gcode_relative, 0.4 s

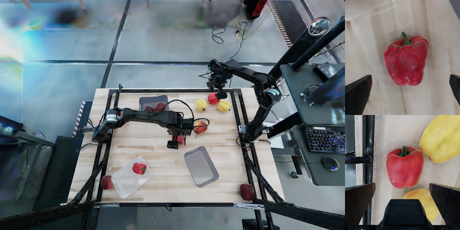R 290 -270 113, 0 0 -100, -99 -14 0, 80. L -7 -5 102, -2 -15 -99, -99 16 -1, 80. Camera -254 15 932, 42 0 -91, 0 -100 -1

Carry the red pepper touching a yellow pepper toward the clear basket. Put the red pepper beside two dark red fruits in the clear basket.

T1 G91 G1 X1.2 Y-1.0 Z-1.2 A0.0 B0.0 C-0.2 S80.1
T2 G91 G1 X1.1 Y-0.1 Z-2.3 A0.0 B0.0 C0.0 S80.2
